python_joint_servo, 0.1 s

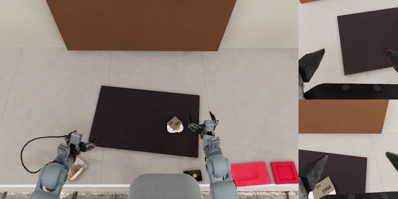R joints -78 73 29 116 14 -22 -1, 538 -216 192, 96 14 -25, 15 -99 2, 101. L joints 105 -45 -58 -127 -44 35 7, 422 337 191, 79 -20 -58, -26 -96 -3, 101. Camera -7 32 1353, 47 0 -88, 1 -100 0
right.servo_j([-1.363, 1.281, 0.498, 2.022, 0.246, -0.383, -0.016])
right.gripper.move(0.101)
left.servo_j([1.841, -0.778, -1.011, -2.212, -0.774, 0.618, 0.127])
left.gripper.move(0.101)

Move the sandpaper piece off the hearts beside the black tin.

right.servo_j([-1.353, 1.273, 0.497, 2.023, 0.254, -0.418, -0.028])
right.gripper.move(0.076)
